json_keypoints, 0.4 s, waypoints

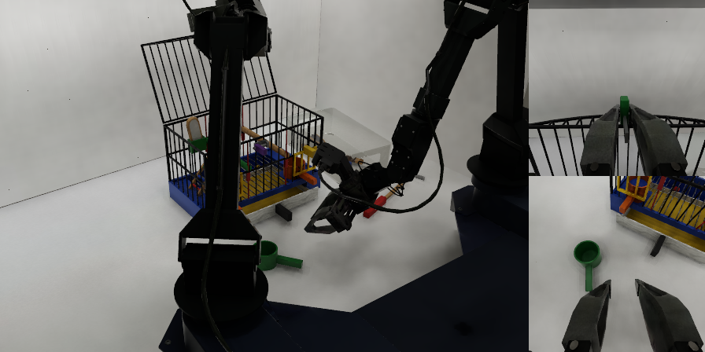R 176 -4 72, 62 36 -70, 53 -85 3, 33. L 605 -9 355, 94 4 -33, 4 -100 0, 12. Camera -485 553 668, 72 -48 -50, -56 -83 0
{"right": {"points": [102.1, -47.2, 156.0, 162.2, 18.0, 70.9, 190.0, -26.9, 72.6]}, "left": {"points": [491.9, -13.7, 395.1, 605.6, -25.5, 355.4, 604.4, 6.5, 355.3]}}

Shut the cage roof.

{"right": {"points": [126.2, -103.4, 151.8, 202.5, -43.0, 76.7, 224.6, -91.7, 79.0]}, "left": {"points": [491.7, -13.9, 395.1, 605.3, -19.5, 355.4, 604.5, 0.5, 355.4]}}
